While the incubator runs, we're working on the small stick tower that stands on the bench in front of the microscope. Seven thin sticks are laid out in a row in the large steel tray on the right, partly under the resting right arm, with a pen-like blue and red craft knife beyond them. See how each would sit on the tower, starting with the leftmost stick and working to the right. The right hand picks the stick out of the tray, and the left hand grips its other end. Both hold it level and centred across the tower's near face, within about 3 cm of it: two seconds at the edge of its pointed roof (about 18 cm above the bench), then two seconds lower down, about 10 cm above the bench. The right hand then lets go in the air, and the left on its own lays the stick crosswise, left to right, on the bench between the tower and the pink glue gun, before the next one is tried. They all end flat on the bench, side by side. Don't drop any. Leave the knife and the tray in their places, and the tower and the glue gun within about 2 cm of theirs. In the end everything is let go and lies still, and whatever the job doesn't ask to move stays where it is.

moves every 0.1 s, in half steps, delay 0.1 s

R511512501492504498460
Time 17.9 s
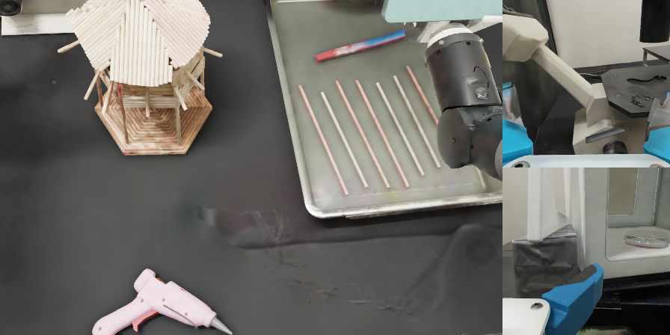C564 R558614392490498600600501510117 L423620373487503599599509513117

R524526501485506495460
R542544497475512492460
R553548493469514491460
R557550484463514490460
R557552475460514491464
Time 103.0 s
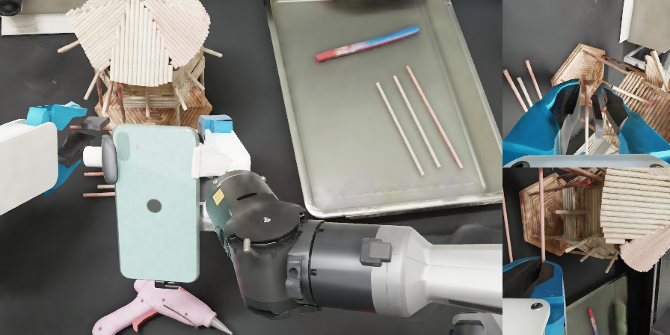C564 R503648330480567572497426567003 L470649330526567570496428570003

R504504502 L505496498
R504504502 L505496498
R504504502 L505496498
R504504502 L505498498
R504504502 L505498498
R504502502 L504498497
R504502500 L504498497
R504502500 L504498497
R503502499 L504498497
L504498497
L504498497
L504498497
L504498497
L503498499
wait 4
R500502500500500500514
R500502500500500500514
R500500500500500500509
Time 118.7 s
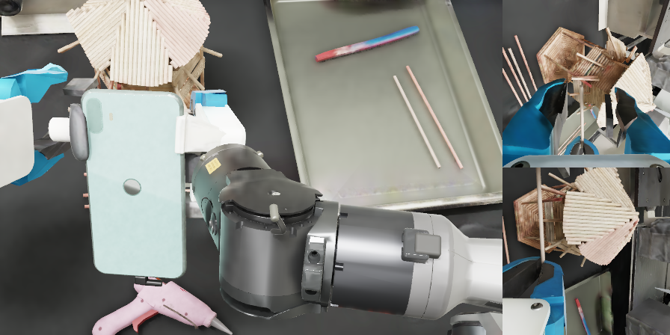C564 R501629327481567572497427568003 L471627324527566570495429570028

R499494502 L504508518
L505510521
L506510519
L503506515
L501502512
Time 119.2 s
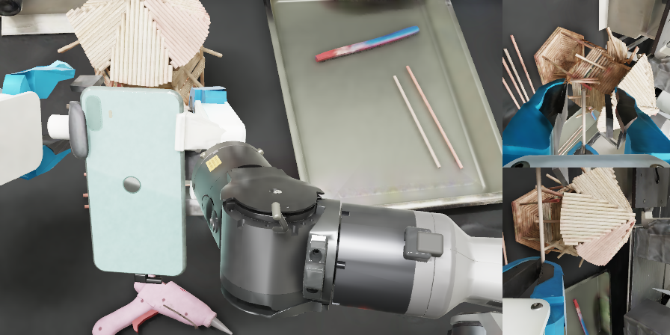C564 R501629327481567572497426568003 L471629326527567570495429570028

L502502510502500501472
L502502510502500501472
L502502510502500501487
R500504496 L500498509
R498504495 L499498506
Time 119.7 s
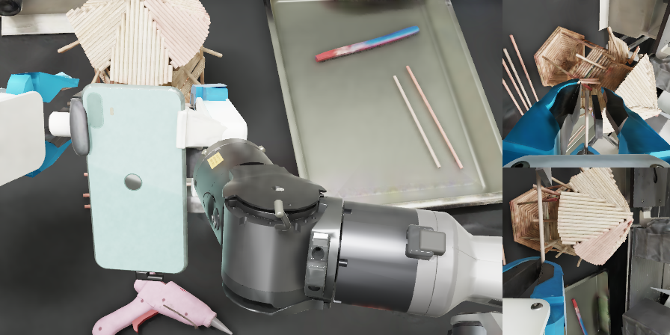C564 R501628328481567572497426567003 L472629327527567570495429570003

R500504496 L499498506
R500504496 L498500504
R500504496 L498500504
R500504496 L498500504
R497502496
R499502497 L496498503
R497502496 L496498503
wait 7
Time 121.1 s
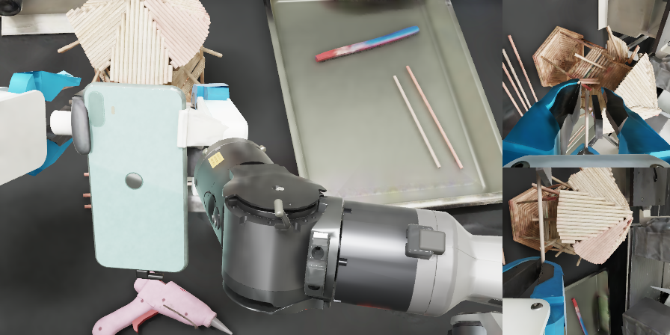C564 R501628328481567572497426567003 L472629327527566570496428570003

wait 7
R499508497 L500506500
R499518497 L501516498
R498530495 L500528496
R496538495 L497534496
R496540495 L497536496
R494540495 L496536495
R493540496 L496534495
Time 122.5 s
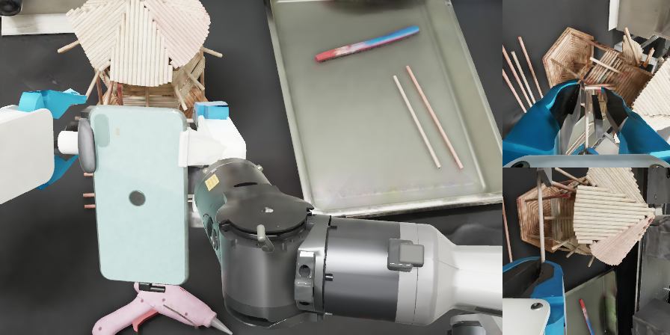C564 R502636326482567572497427568003 L473637326528567569496429571003

R493538496 L496534495
R493538496 L496532495
R494534499 L495528497
R494524499 L495518497
R495516506 L495510504
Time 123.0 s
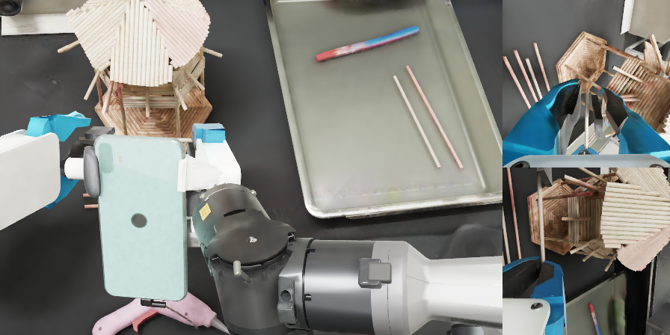C564 R502644325482567572497427568003 L473645325527567569496430571003

R494514512 L495506511
R494512517 L495506513
R495514518 L497508514
R494512520 L496506516
R494512520 L498504517
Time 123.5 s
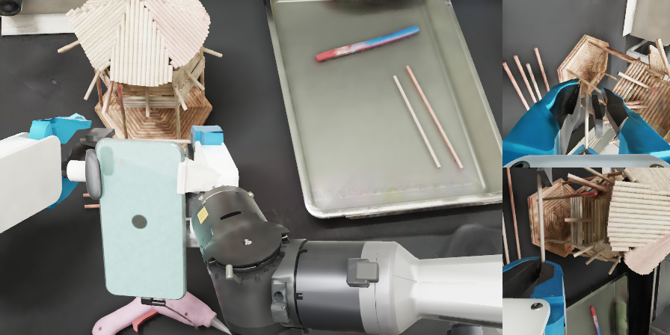C564 R501647326482567572497426567003 L472648326527567569496429570003

R495510518 L497502514
R497506514 L499498511
R497504510 L499496506
R498502508 L500494504
R498502508 L500494504
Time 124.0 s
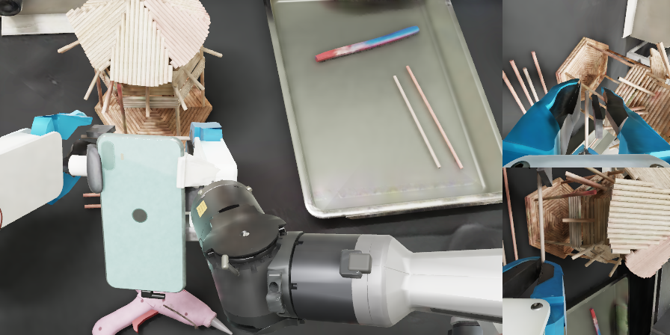C564 R501648328481567572497426567003 L472649328527567569496429570003

R498502508 L501494503
R499502506 L501494503
R500502504 L502496501
L503496499
L503496499
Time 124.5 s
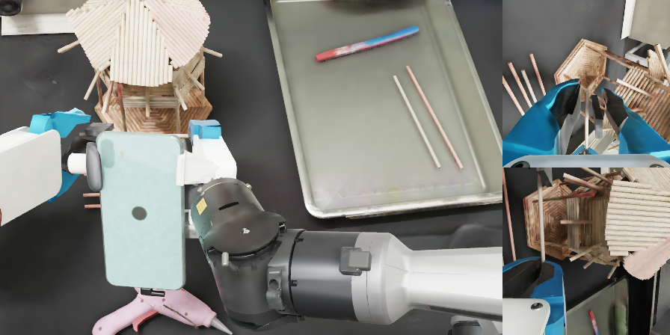C564 R501648329481566572497426567003 L471649328527566570496428570003

L503498499
L504498497
L504498497
L504498497
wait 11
R501500498500500500514
R500500500500500500513
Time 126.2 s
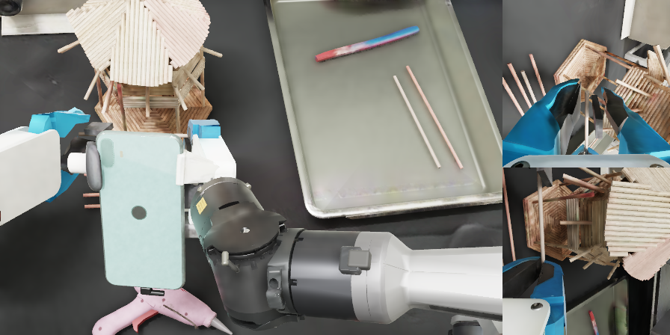C564 R500648329480566572497426567005 L471649328527566570496428570003

R502500501500500500509
R502496501
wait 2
R516482486
R531468471
R554466469497504501500 L504506493496502500498
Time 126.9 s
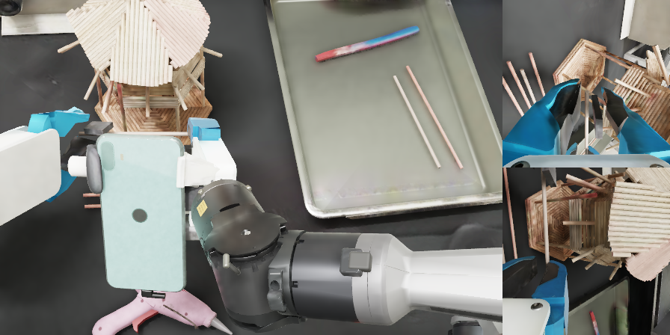C564 R501648327480567572497426568015 L471649328527566570495428570003

R578470479496510500500 L506514483491502500498
R590474490494512499500 L508522475487504500498
R597484504487522503500 L513538453478504500498
R596494518479530505500 L515548436470504501498
R590500526477536511500 L511554425465504502498
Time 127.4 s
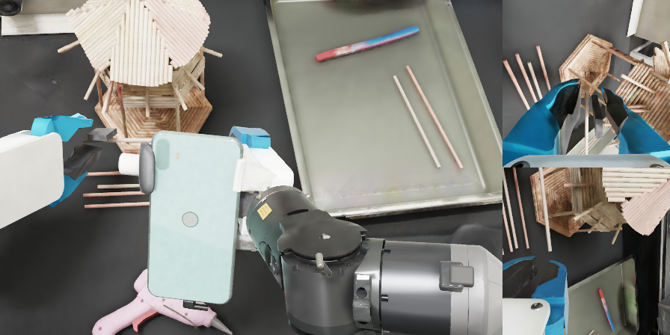C564 R514644324483571569505431572015 L473650325528570566493433574003

R580500527475538514500 L508556419462502503498
R568494526476538517500 L501558420459500506498
R562490525477536519500 L497558422456500507498
R562488525478536520500 L494560441455498509498
R562490525479536523500 L496568455454498510498
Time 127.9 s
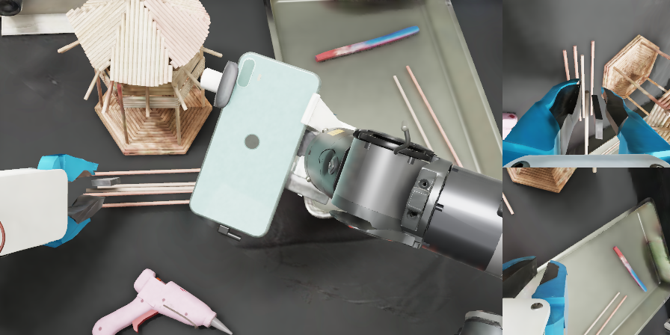C564 R532646329496582557532447578015 L474657312527583548493452587003

R564490524481536524500 L498570470461500510498
R568490521481534524500 L497570476470500510498
R571492520481534524500 L497560480483502507498
R573492519481532524500 L495552484488502505498
R546490512489520517500 L496538487493504505498
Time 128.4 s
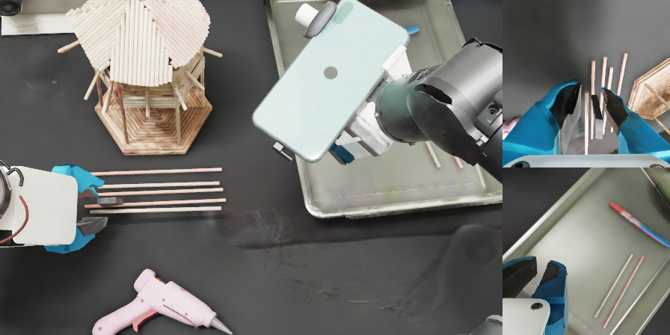C564 R548648333497590543561467572015 L474666309524591533492468594003

R547494508489520517500 L496536487493504505498
R559502508486526520500 L497536485494504504498
R573510510481532524500 L495534484494504504498
R575520511479532523500 L495532484494504504498
R546512508485518517500 L497528485494504504498
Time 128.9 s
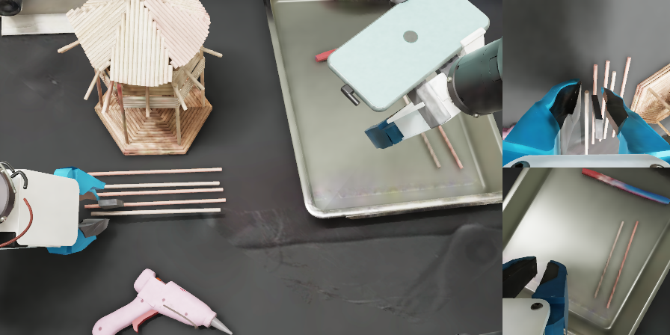C564 R561649335493594534579484559015 L474668309523592533492468594003

R545516505486518518500 L496528487494504504514
R552522504485522521500 L497528485494502504508
R541518503487518516500 L497526485494502504500
R544520502487520520500 L495526484494504504500
R551524501487524525500 L495524484494504504500
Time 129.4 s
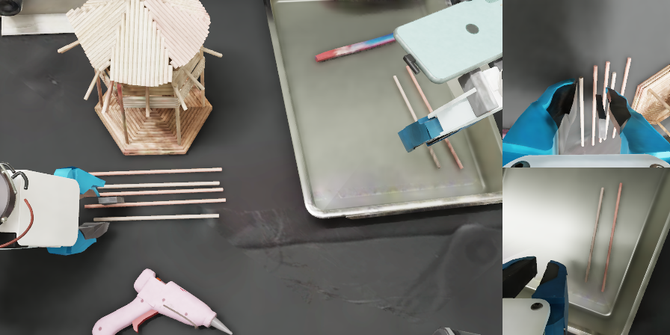C564 R573655336487596525589500546015 L474669309523592533492468594011

R540516500490518520500 L496520487494504504500
R530510502495514515500 L497500492
R525506504497512514500 L497482496
R517500502498508513500 L491452500503502499500
R508496502499504506500 L486426502508502497500
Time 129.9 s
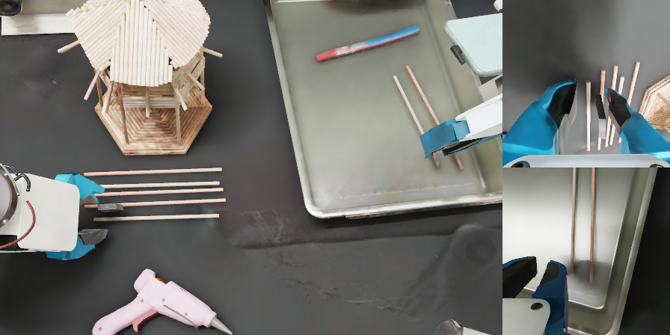C564 R581660336479595522594513533015 L474670308523593530494471595011

R498490504 L486434502509502496500
R495490502 L478430504516500495518
R495490502 L473428504522502493518
R495490502 L478436504519502494509
R495492502 L479442501518502496500
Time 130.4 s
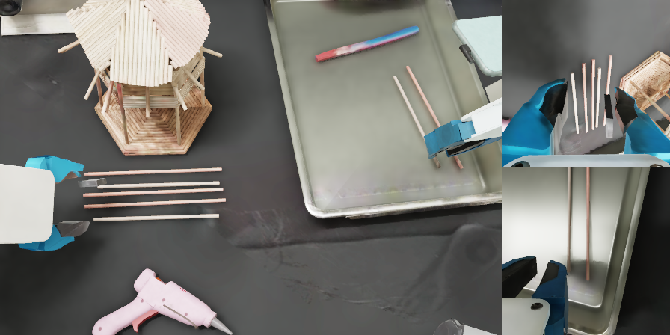C564 R582660336478595522594515532015 L469658309525589538494462592028

R496494503 L482446500518502496500
L484446501518502496500
L487454500517502497500
L490462497513502497500
L493468496510502498500
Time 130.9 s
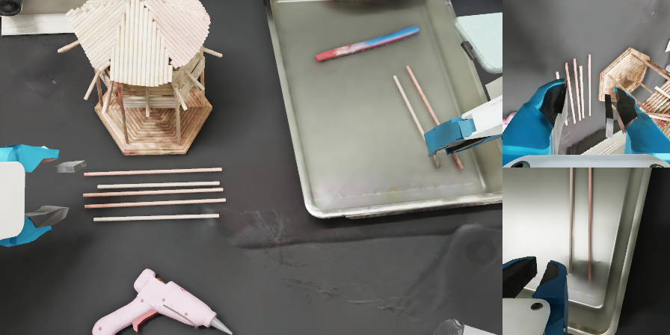C564 R581659336477595522594515532015 L465649311527583548494451587028

L495474493507502499500
L496474494509502500500
L496472495510502498500
L496472495510500498500
L498480495505500498500
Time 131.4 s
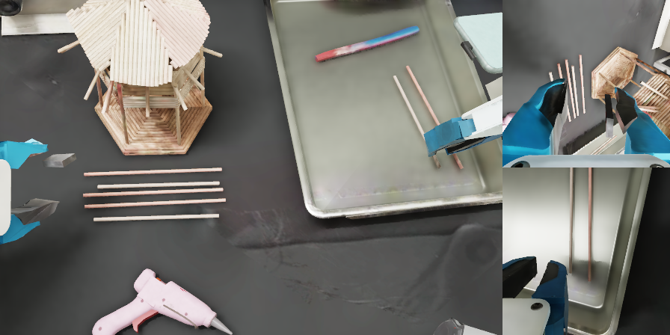C564 R581659336477595522594515532015 L463645311527580553495446584028

L502488492
L504492493
L504492493
L504490493
L504490493
L503492495
